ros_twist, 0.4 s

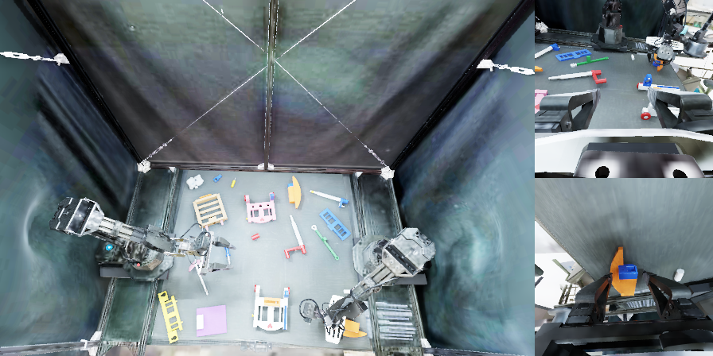R -232 -285 23, -6 -25 -97, 97 -25 0, 57. L -33 116 175, -8 -96 -27, -99 5 12, 62. Camera -262 9 1215, 47 -1 -88, 2 -100 2

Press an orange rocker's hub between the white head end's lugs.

right_twist: {linear: {x: -0.001, y: 0.001, z: 0.005}, angular: {x: 0.00, y: 0.00, z: 0.00}}
right_gripper: {position: 0.016}
left_twist: {linear: {x: -0.011, y: -0.028, z: 0.018}, angular: {x: 0.04, y: -0.53, z: -0.18}}
left_gripper: {position: 0.052}
